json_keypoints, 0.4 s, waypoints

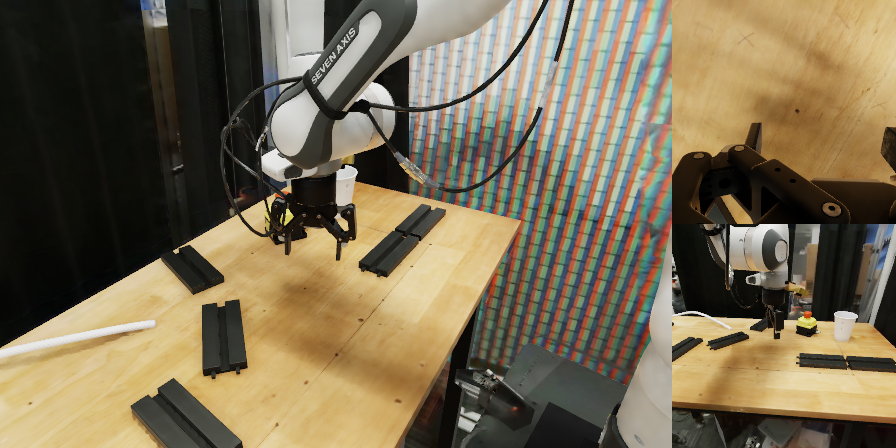R 552 -50 68, 2 3 -100, -85 -53 -3, 88. Camera 66 455 508, 57 -67 -47, -76 -65 0
{"arm": {"points": [549.7, -53.1, 187.9, 597.5, -21.3, 69.5, 505.5, -78.2, 66.5]}}

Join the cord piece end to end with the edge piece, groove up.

{"arm": {"points": [567.2, 124.6, 185.8, 598.1, 169.1, 65.9, 535.9, 80.5, 65.8]}}
